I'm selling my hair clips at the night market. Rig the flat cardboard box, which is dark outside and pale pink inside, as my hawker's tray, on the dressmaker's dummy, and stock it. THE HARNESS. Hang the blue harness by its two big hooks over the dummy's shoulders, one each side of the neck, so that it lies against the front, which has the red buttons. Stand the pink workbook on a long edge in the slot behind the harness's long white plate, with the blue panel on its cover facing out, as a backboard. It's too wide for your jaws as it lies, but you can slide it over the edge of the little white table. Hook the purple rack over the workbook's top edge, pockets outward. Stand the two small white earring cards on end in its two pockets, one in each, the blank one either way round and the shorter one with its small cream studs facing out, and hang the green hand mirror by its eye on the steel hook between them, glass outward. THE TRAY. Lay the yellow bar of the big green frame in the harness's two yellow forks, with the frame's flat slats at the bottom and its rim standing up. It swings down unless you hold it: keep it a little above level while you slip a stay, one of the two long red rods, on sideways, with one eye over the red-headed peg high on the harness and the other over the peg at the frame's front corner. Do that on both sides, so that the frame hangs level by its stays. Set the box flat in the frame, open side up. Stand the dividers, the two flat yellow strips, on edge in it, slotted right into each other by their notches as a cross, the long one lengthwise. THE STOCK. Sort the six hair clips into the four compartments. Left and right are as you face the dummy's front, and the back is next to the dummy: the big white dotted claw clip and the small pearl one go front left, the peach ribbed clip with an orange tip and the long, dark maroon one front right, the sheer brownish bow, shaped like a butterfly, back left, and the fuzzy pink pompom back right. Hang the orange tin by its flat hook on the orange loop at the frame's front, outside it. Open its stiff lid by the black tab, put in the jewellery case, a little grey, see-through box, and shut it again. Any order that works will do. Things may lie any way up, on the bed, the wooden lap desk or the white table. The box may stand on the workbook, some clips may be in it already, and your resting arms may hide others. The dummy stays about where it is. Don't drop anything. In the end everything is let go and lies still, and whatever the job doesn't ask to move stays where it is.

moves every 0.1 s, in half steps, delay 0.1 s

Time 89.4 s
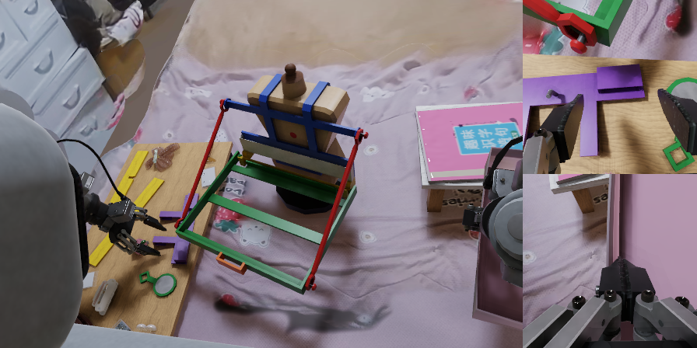C547 R560659347515584552593505465004e588590223 L398690375556582496494499400061e329569314

R437448521502488501497
R437450521502486499497
R435452519502486499497
R434452517502484499497
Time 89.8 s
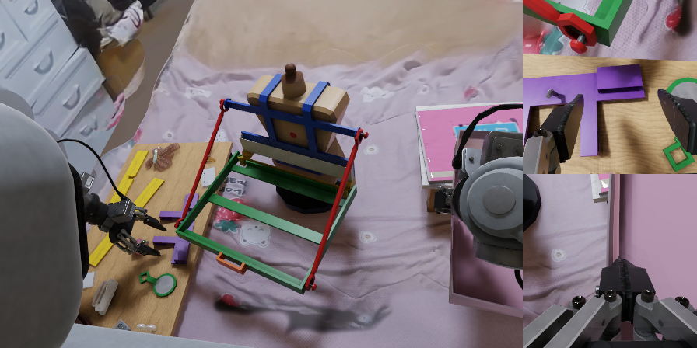C547 R550651351511584554596506471004e589588230 L398690375556582496494499400061e329569314

R434454515504484499497
R434454515504484499497
R433460514502482499497
R435460513503482497497
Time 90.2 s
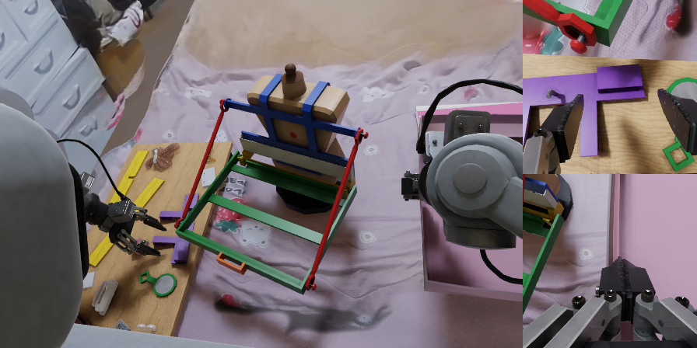C547 R537642354505583556598506482004e590585238 L398690375556582496494499400061e329569314

R459476508501488498497
R454476505502488499497
R443472506502484499497
R456478507503488497497
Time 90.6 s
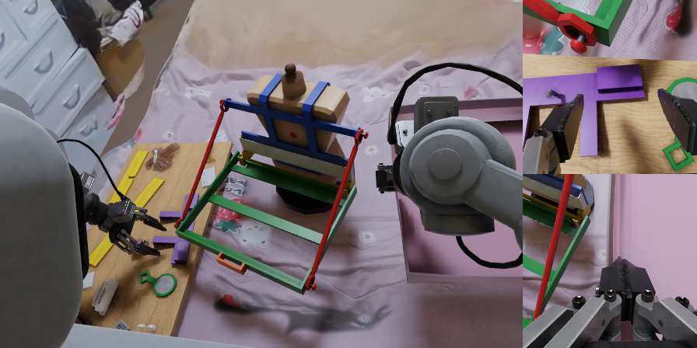C547 R527636355501582557599505491004e591582245 L398690375556582496494499400061e329569314

R455480503503486497497
R438478502501482498497
R452482502502486499497
R454482501501486498497e495470525
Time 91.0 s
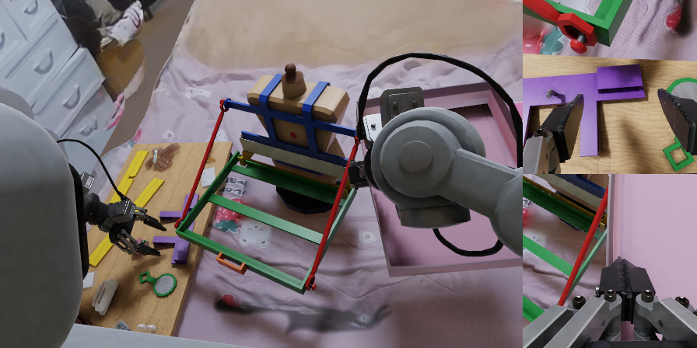C547 R516631357496581558600504502004e590578253 L398690375556582496494499400061e329569314

R440480501501482498497e491460534
R454484501501486498497
R456488499501486498497
R438486495501480498497
